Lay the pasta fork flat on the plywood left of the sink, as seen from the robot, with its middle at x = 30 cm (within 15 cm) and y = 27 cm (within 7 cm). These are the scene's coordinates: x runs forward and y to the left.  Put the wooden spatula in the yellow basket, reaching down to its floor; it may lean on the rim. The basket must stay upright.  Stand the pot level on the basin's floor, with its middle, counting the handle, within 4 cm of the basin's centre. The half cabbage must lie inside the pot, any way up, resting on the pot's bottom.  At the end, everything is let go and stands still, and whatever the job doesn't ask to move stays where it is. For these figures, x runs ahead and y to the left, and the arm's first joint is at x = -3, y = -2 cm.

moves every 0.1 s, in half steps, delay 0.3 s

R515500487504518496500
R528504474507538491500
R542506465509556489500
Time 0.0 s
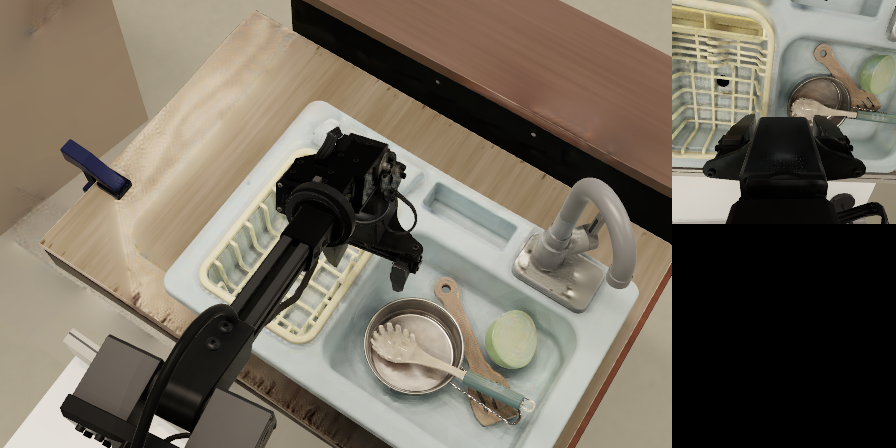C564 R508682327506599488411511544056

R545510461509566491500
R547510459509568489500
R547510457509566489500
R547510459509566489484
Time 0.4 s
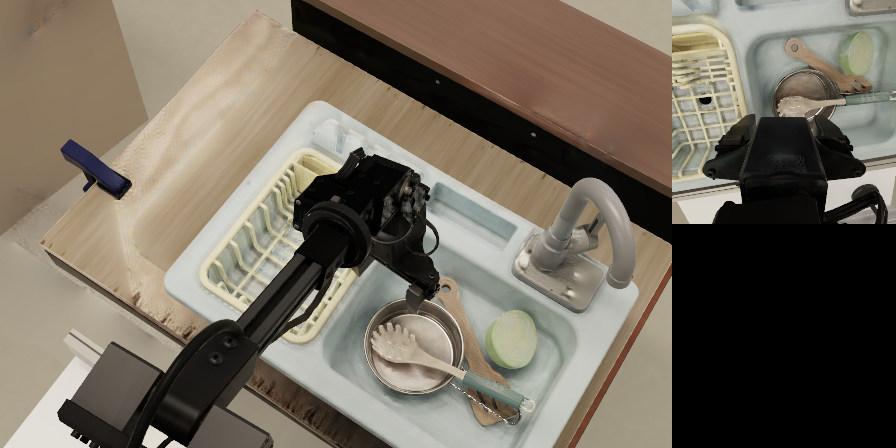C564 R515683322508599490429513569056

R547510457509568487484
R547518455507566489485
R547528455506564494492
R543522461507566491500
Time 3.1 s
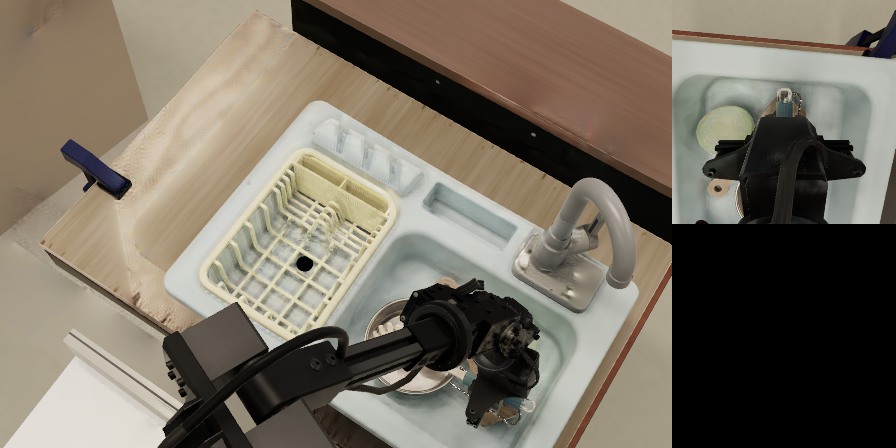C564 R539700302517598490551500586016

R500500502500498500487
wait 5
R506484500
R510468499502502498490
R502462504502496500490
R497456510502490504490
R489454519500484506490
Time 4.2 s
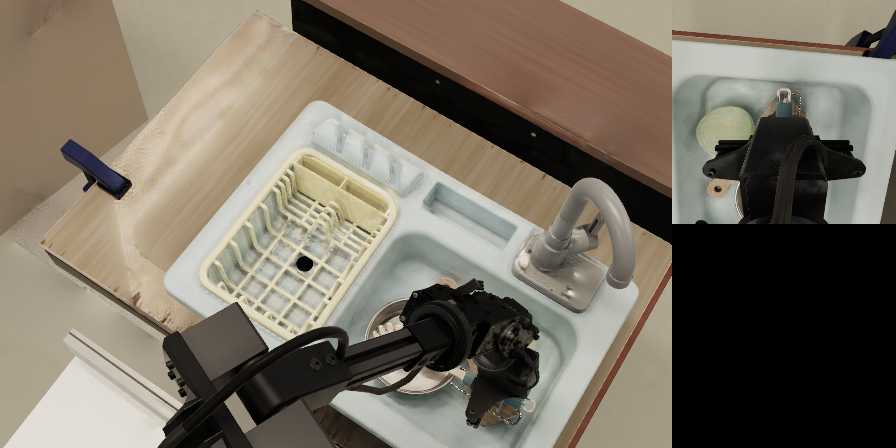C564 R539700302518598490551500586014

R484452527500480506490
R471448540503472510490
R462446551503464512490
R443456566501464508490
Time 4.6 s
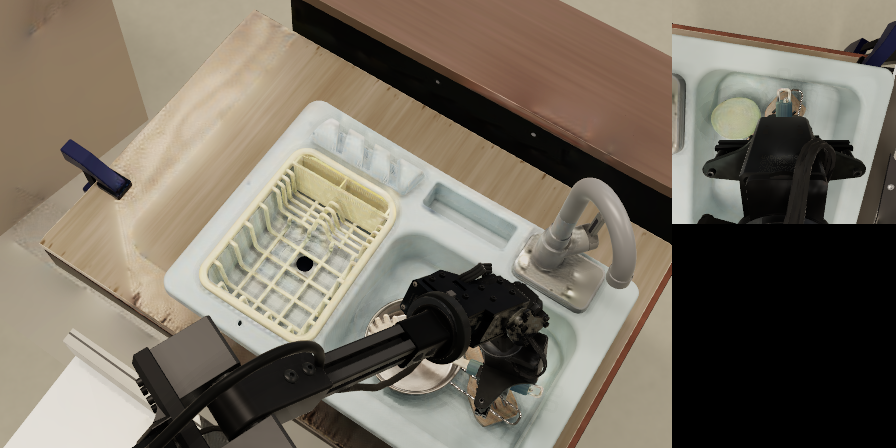C564 R539692303516598491544501590014

R428464579500464506490
R410488589496464506490
R404506591494468506490
R400508593494466506490
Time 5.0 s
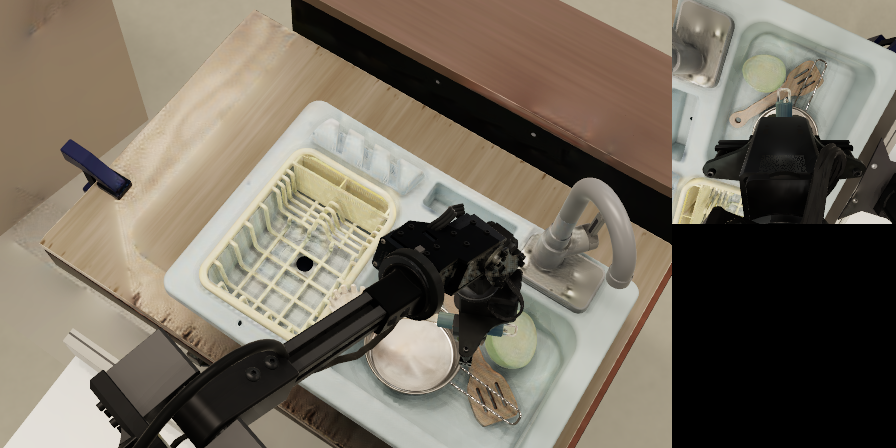C564 R530683315512599495520502598014

R402506591494466506490
R402502593497464508490
R402504593497462508490
R402510591497462508490
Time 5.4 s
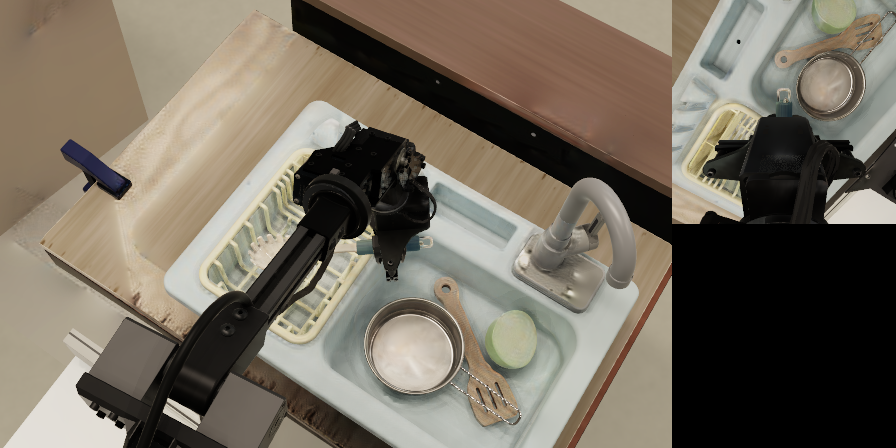C564 R512683334510599497496504600014

R402516589495464508490
R404528591495464508490
R408538591495464508490
R418556584495460508490
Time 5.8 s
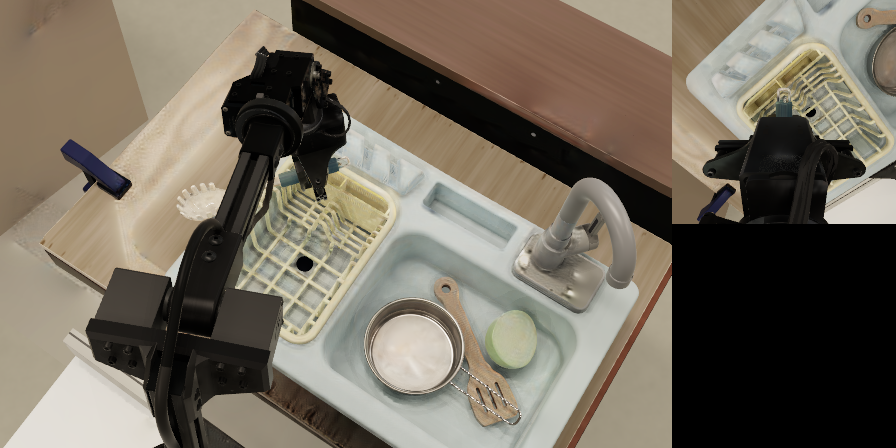C564 R495683352507600499475503597014

R427572577495458508490
R443588566495460510490
R454598557495460510490
R473588538496472506490
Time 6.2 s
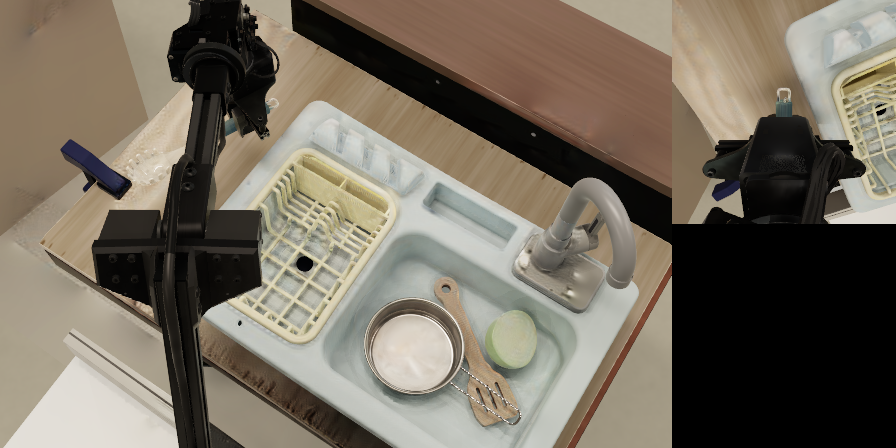C564 R478690371502600499449502586014

R482572525500484504490
R489548511500492504490
R492530505
R496514502
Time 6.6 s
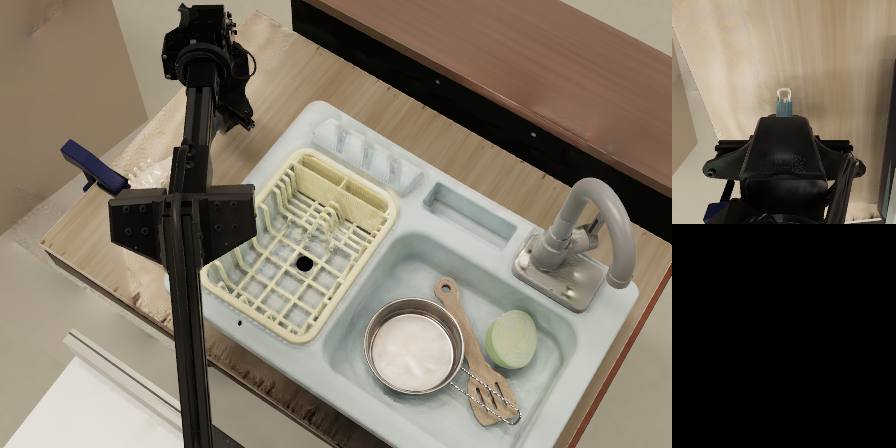C564 R469708383497600495429501570014

R494504500
hold
R494498502
R494498502
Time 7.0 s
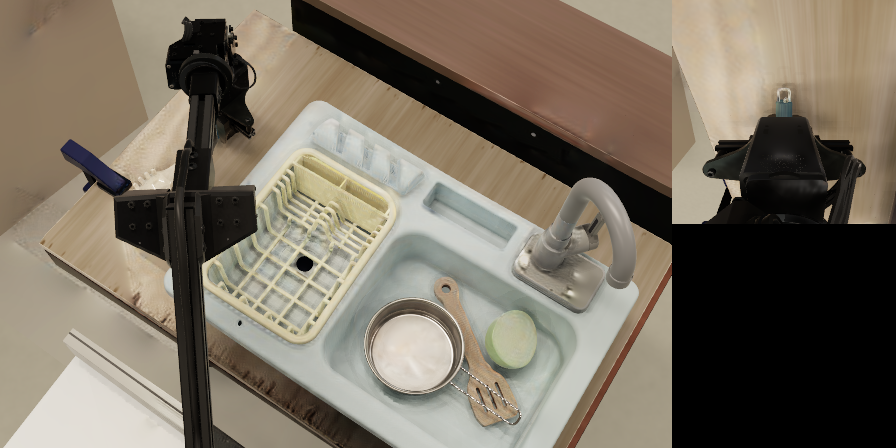C564 R468715384496600496426500568014

R496498502
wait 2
R498500500500500500519
R500500498498500500519
R500498500500500500514
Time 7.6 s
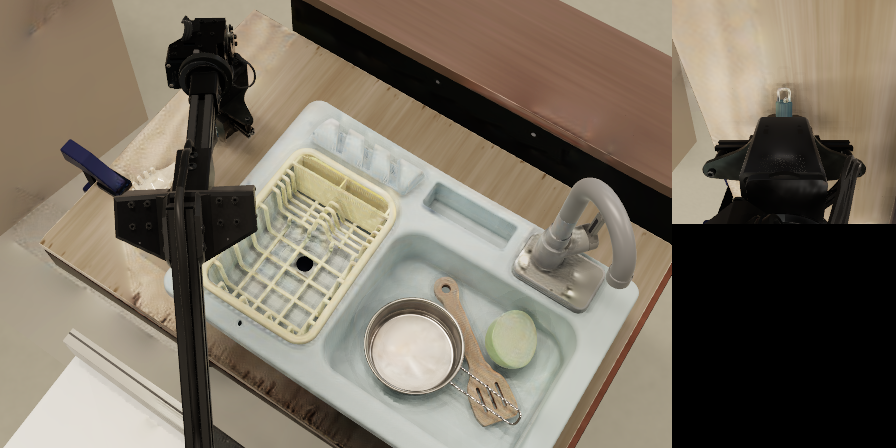C564 R468715385496600496426499568014

hold
hold
hold
hold
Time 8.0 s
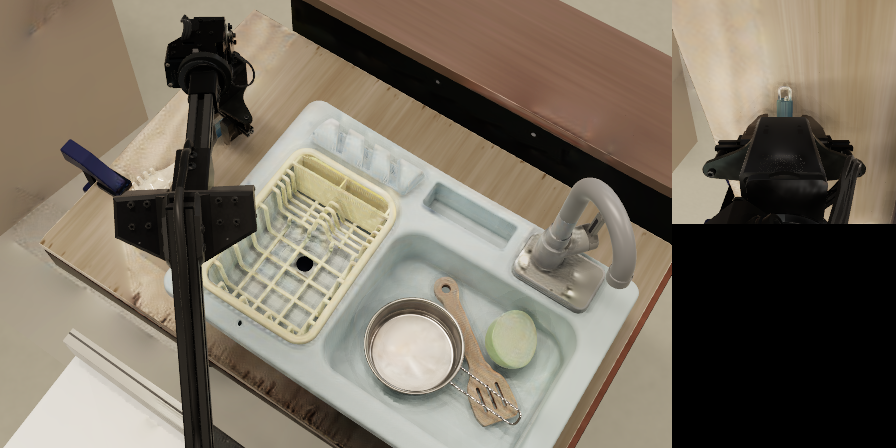C564 R468715385495600497426499568031

R502472498
R504446496
R527412480500494496500
R550390466504488494500
R568390447506484496500
R579400432506484496500
R594428419506486496500
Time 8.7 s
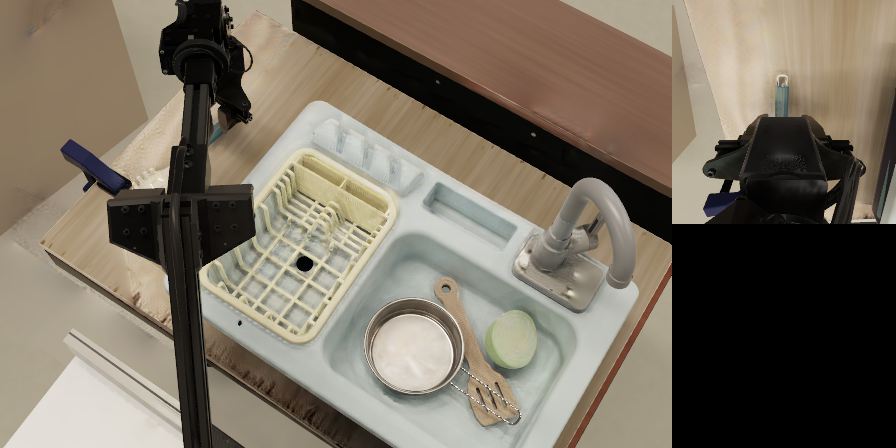C564 R468703383496600497423499564031

R600448413508486495500
R606476406506490498510
R608490406506490498510
R606502406504490498514
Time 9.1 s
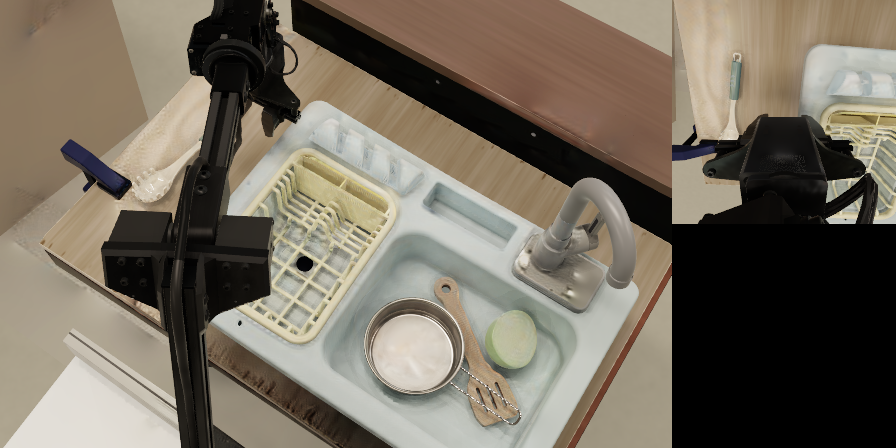C564 R484686368498600499414499551031

R604504406506490500509
R601510404506492498511
R601514402504494496507
R599520405504490496500
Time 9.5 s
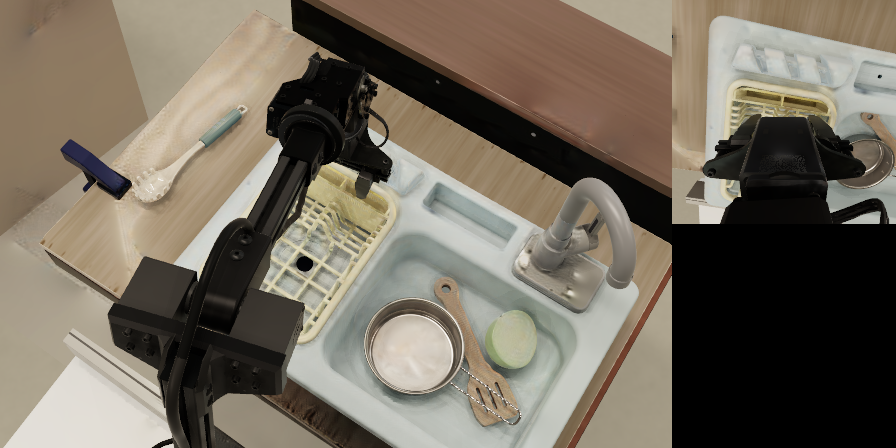C564 R504685349500600502408499540046

R599524405504490496500
R596522419504490498500
R597518431504490498500
R578514448502492498500
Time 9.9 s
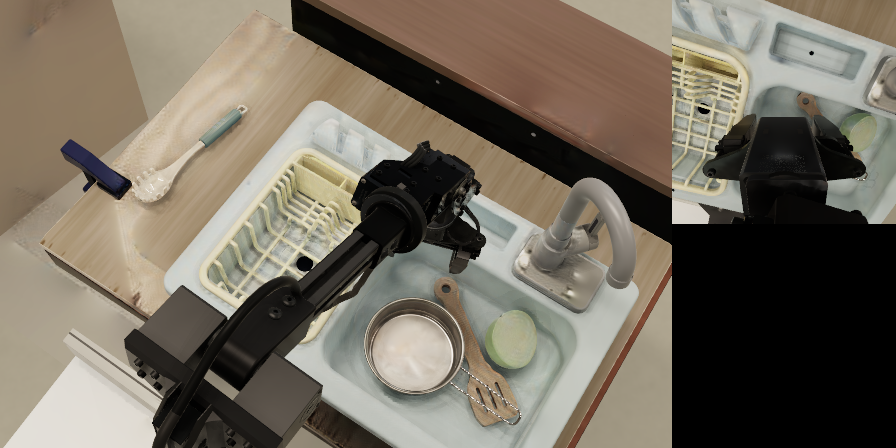C564 R524689330501600505404500529055

R561514459502496498500
R536518473
R521522484502500500500
R507516491
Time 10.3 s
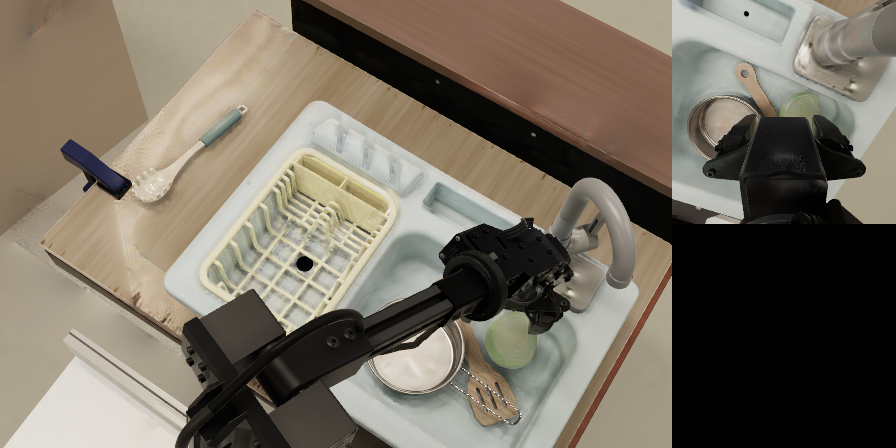C564 R540692317502600507402500519055

R506506496
R504502498
R502502498
hold
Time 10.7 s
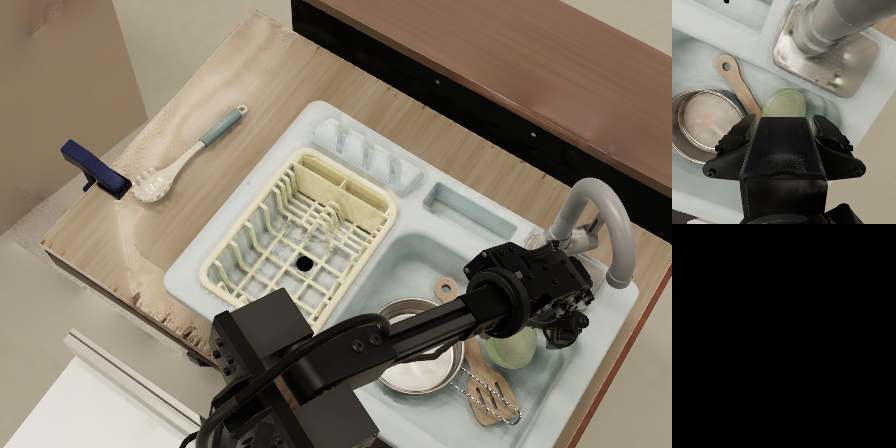C564 R544695315501600507402500517055

R504500498
hold
hold
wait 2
R500516496
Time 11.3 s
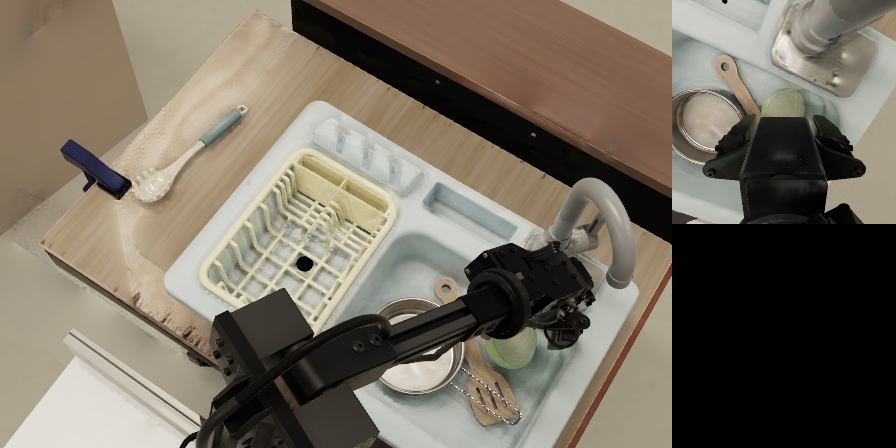C564 R544695315502600508402500518055

R498532496498500502500
R494536494
R494532498
R496526500
R494526500
R496524500
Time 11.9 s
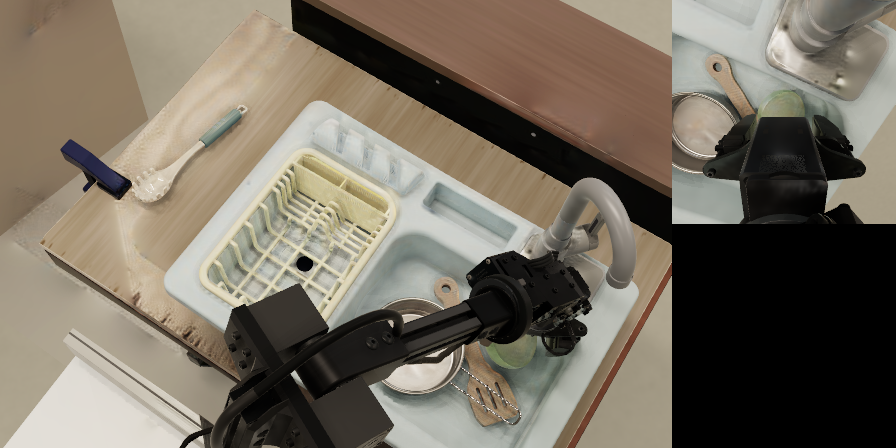C564 R545700315502600508402500519055

R496520500
R496512500500498500460
R496504500500498500460
R496502500500498500460
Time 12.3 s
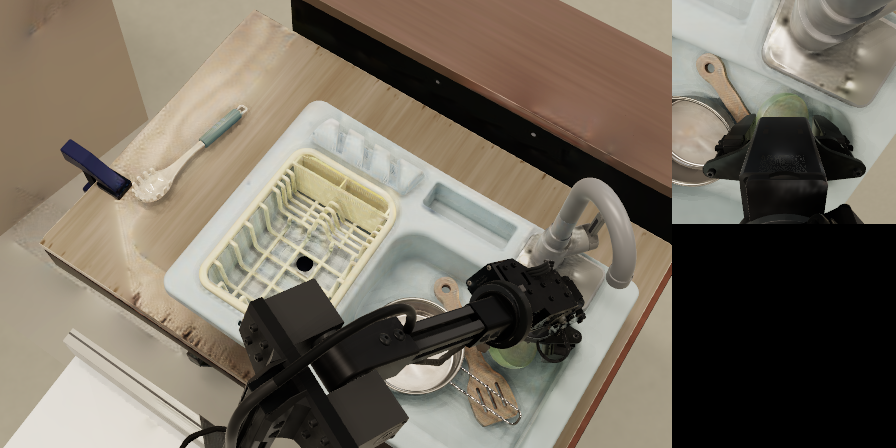C564 R545704314502600508402500519055

R496502500500500502460
R496500500500500500460
R496502500
R496502500
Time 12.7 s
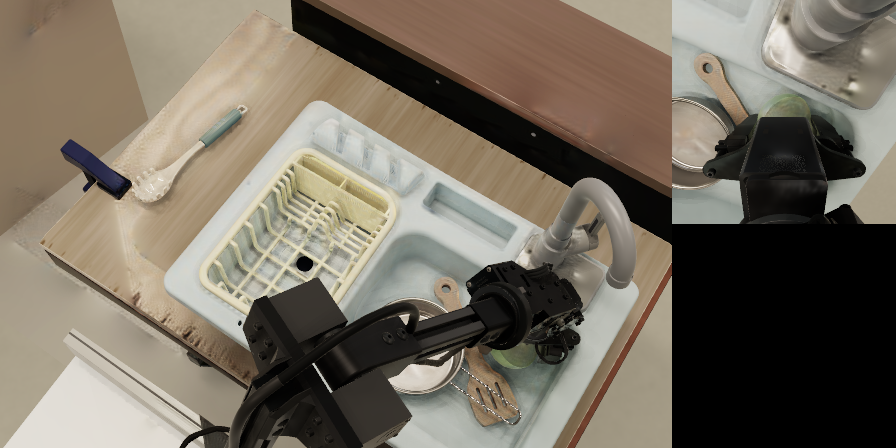C564 R545705314502600508402500518049

hold
hold
hold
hold
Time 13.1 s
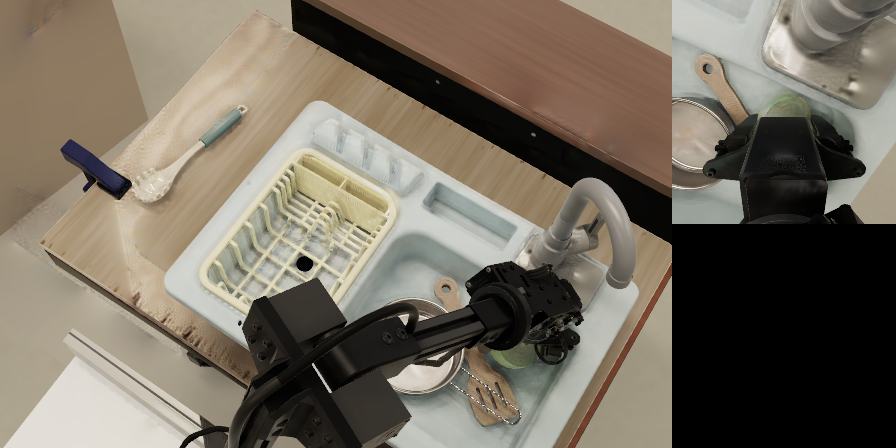C564 R545705315502600508402501519049

hold
R504484500
R508466501502500498490
R494458504500494498490
R478456506500486498490
R466460502500482500490
R458462503500480500490
R454470501500480500490
R454476501502482498490
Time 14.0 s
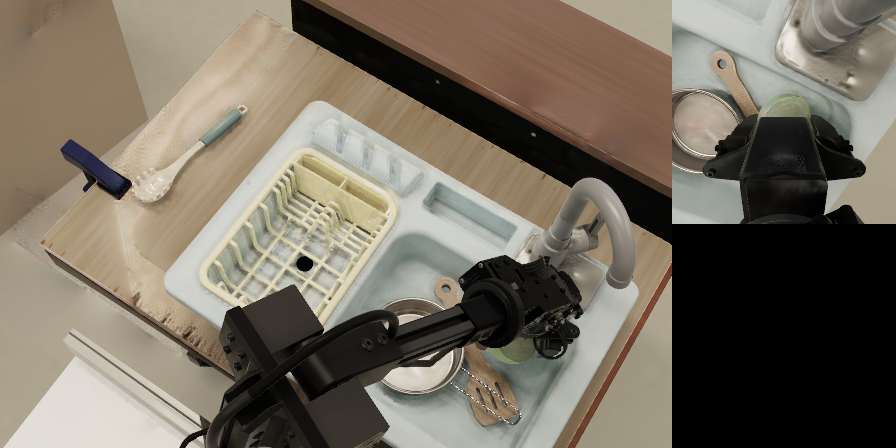C564 R542699314502600508401501514049

R452488501502484498490
R452498505504484498490
R450506506502480498490
R448510504502476496490
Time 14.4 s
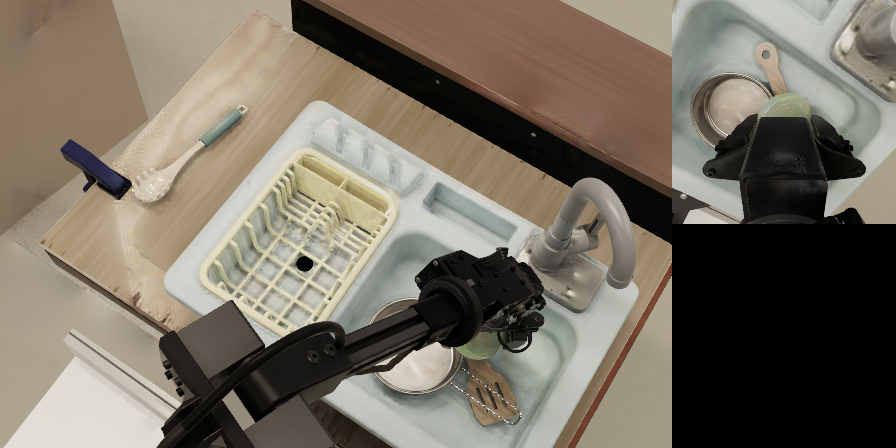C564 R532695314500600508400500502049

R460524503502480500490
R474536500498486502490
R490532501
R496526502
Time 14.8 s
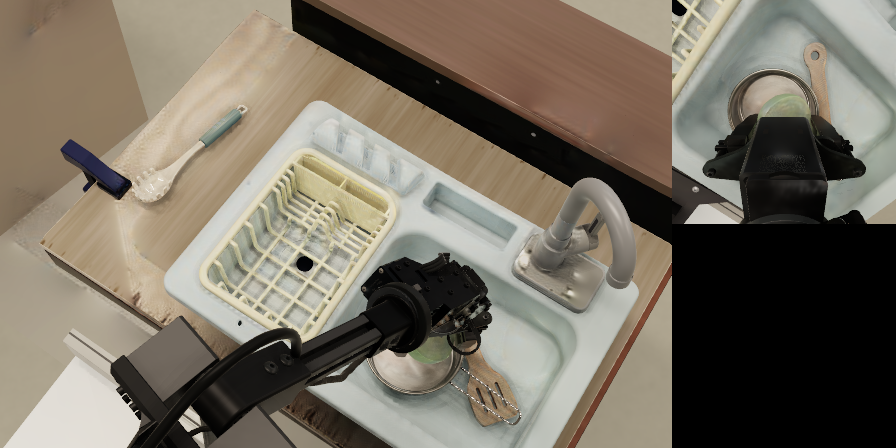C564 R522698314499600508401500487049

R500510504
R502500506
R503498508
R502498506
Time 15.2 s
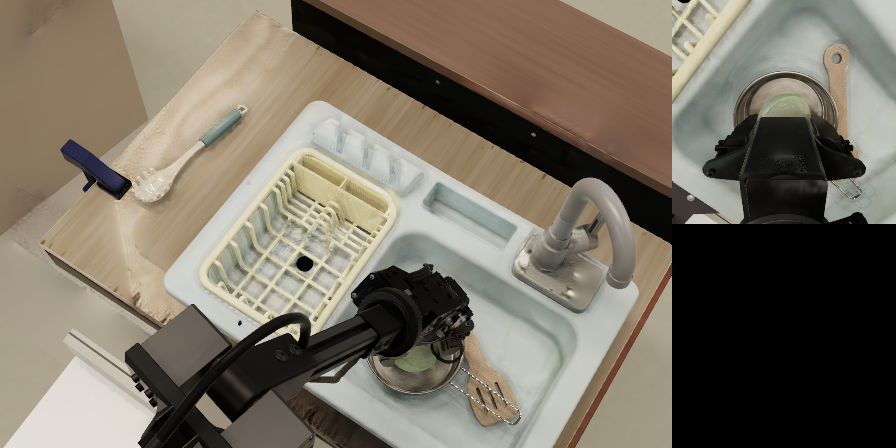C564 R519704313498600507401499484049

R502498506
R502498506
R502498504
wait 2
R500498502502500500514
R502496502502500500507
R502498500500502500506
hold
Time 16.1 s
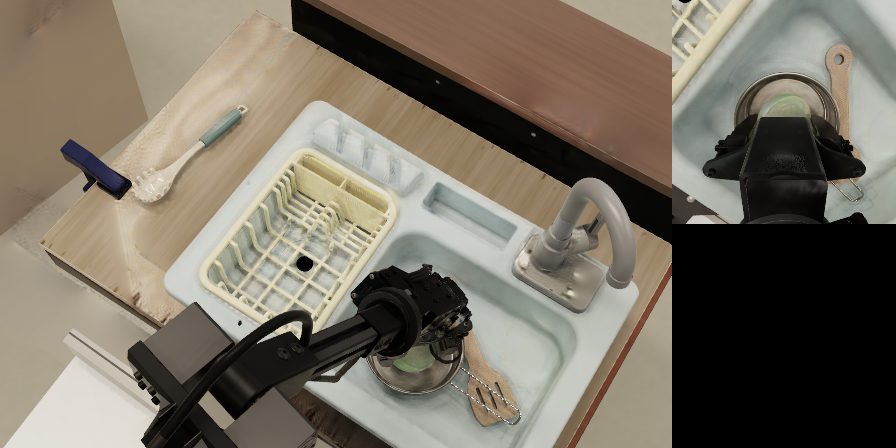C564 R519704313498600507401499483049

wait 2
R502484502
R504468504502500498500
R502458500
R496456494498500498500
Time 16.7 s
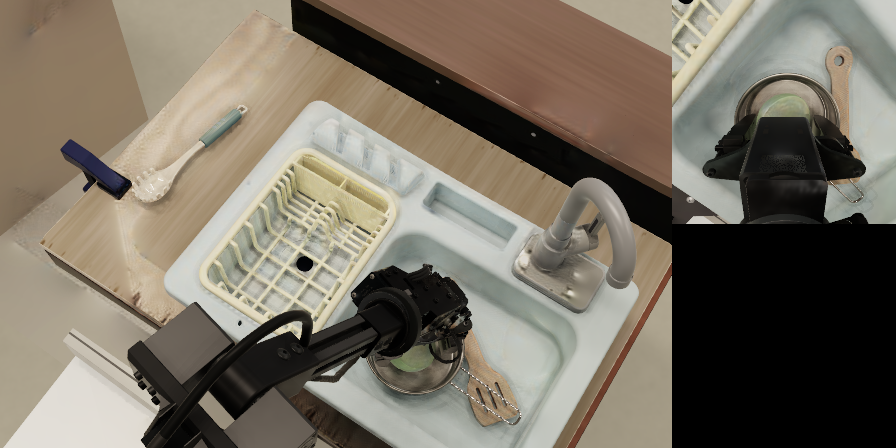C564 R519704314498600507401499483055

R475454486
R454452477498498500500
R491460487498490502487
R538472497498486502487
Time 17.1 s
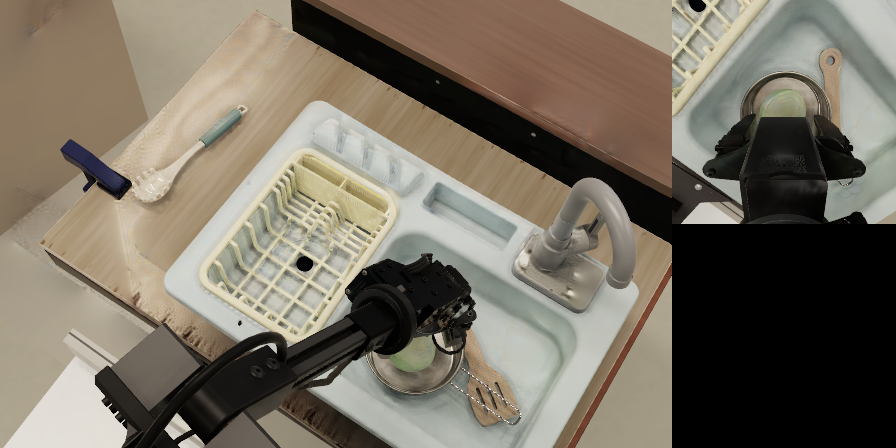C564 R519698314499600508401500483055

R581498516500488502460
R606524528500492504465
R588542522500496504479
R563546515500496500500
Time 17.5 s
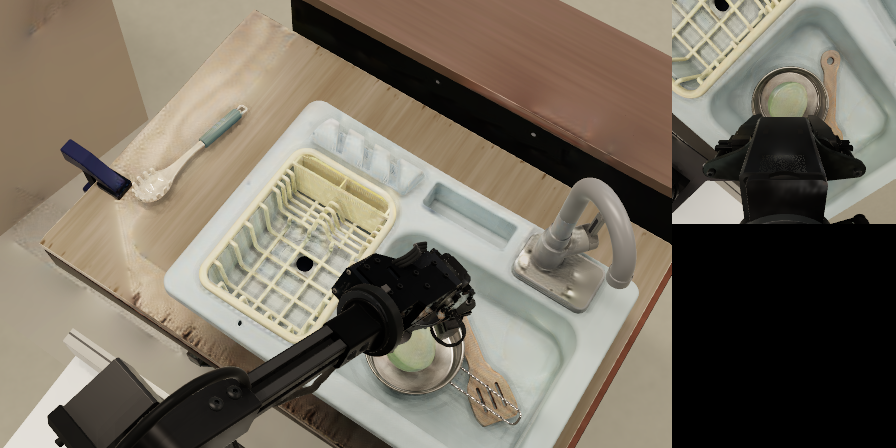C564 R521689313499600508403501475036

R529538506
R504532498498500502500
R498518494
R498508496
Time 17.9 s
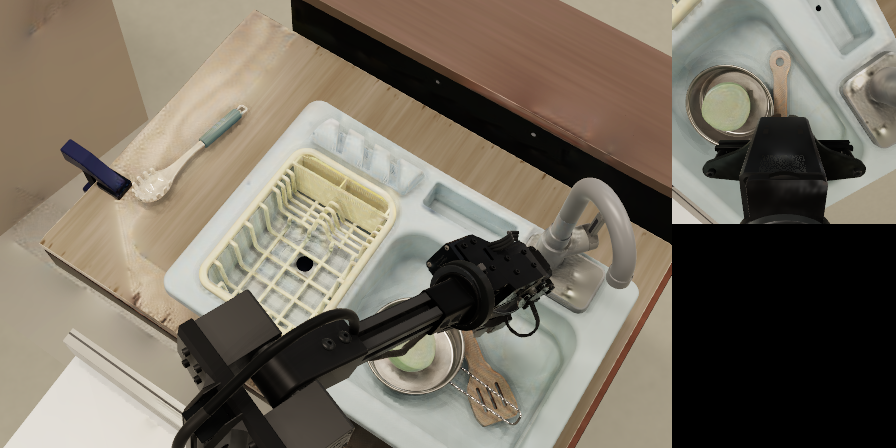C564 R536696317498600508405500470007

R500504498
R500504496
R500502496
hold
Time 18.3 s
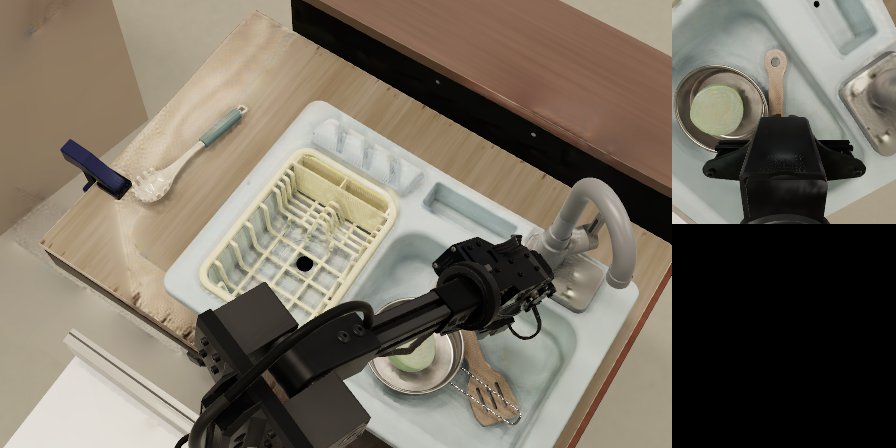C564 R536699317497600507405500470007

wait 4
R498520500
R498540500
R494540500
R496528498
R498514500500498500526
R498504502500498500526
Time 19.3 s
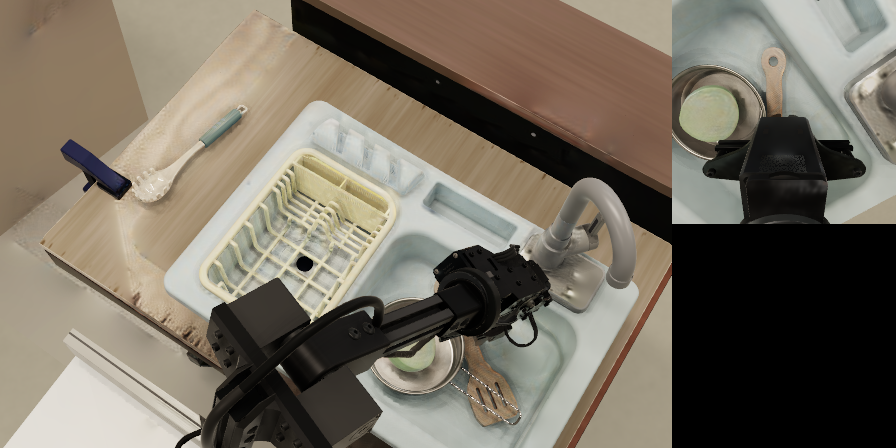C564 R536703317498600508405500470007

R498500502500498500514
hold
hold
hold
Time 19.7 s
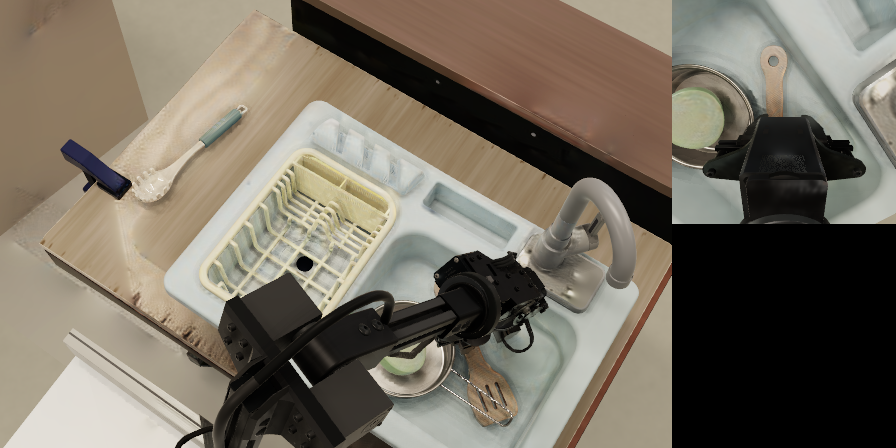C564 R536706317498600508405500470031

hold
R492496501500500498500
R486488501502500496500
R488500499502500500500
R494512502
R496520502498498502500
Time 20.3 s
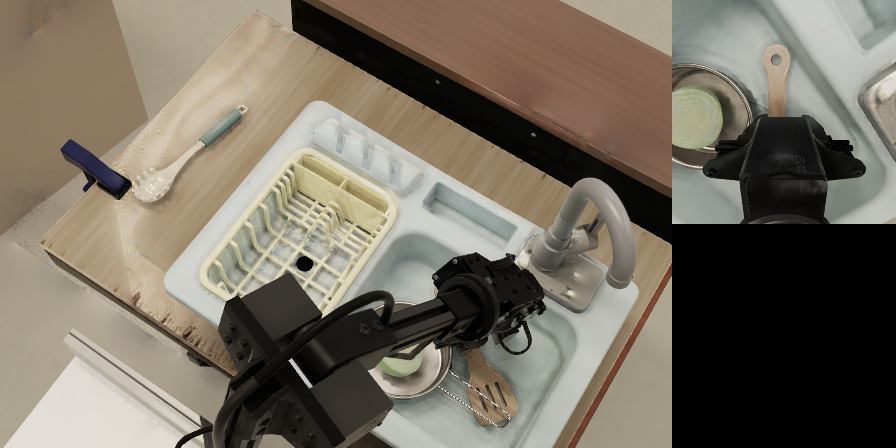C564 R535706316498600507405500470032

R496518500
R498510500498498500468
R498508500498500502468
R498502502500500500480
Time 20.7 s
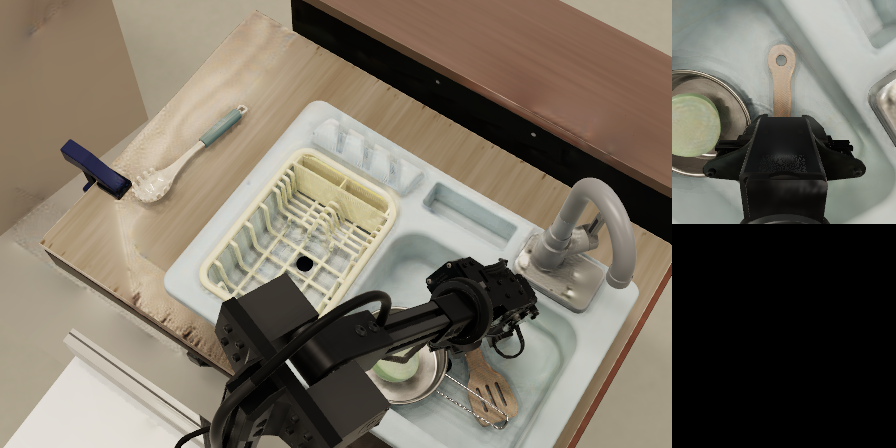C564 R535707316498600508405501470032

R498502502500500500480
R498502502500500500480
hold
hold
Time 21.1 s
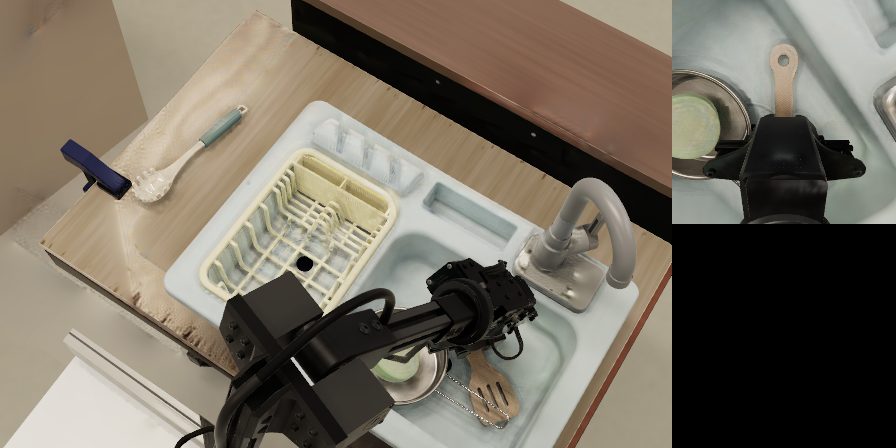C564 R534708316498600508405500470020

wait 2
R508488501506498502490
R516474501512496503490
R512466505525490506490
R505462508531482508490
R499458510533480512490
R489458513533478516490
R485456515529482514490
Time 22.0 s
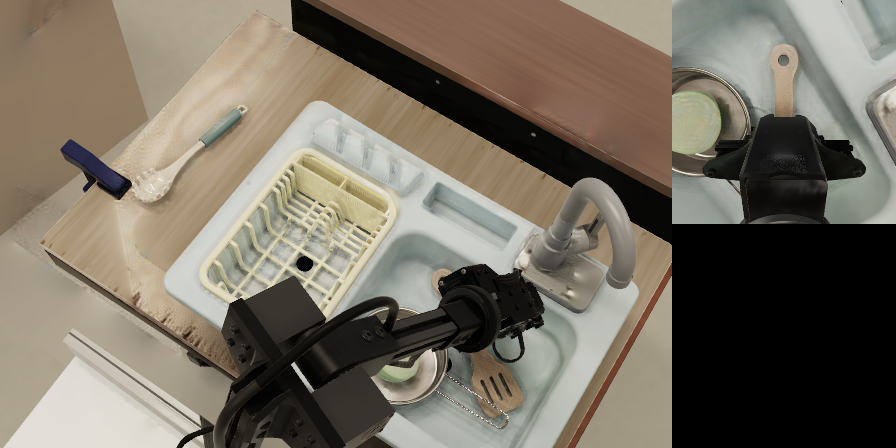C564 R534706318493598519408501461020

R481454515523484514490
R477454518519482511490
R478456522517484507490
R467458518513488509490
